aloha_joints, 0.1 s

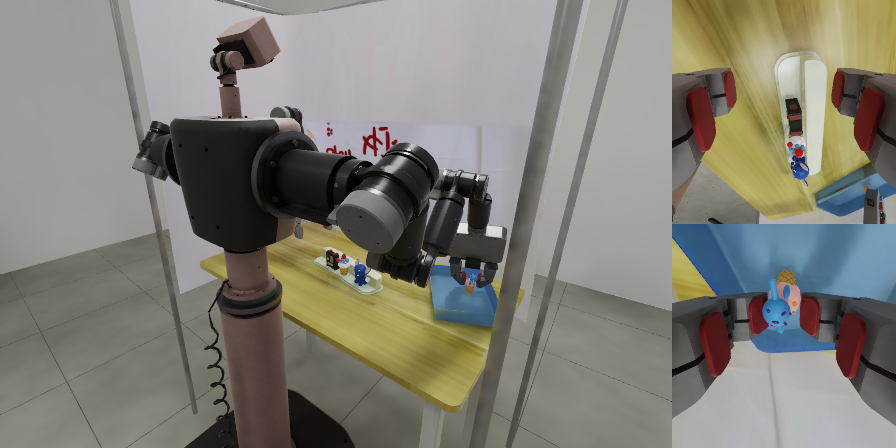R joints -62 105 -98 104 -9 -102 -9, 572 -374 39, 51 11 -85, -25 97 -2, 28. L joints -147 -101 135 -87 -46 120 -139, 409 164 124, 2 -18 -98, 93 -36 8, 106. Camera -414 -637 572, 72 61 -34, 64 -76 0
[-2.573, -1.770, 2.363, -1.526, -0.806, 2.095, -2.429, 1.00, -1.084, 1.827, -1.703, 1.819, -0.151, -1.787, -0.164, 0.27]

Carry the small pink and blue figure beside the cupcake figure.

[-2.573, -1.770, 2.363, -1.526, -0.806, 2.095, -2.429, 1.00, -1.033, 1.831, -1.706, 1.850, -0.151, -1.856, -0.157, 0.26]
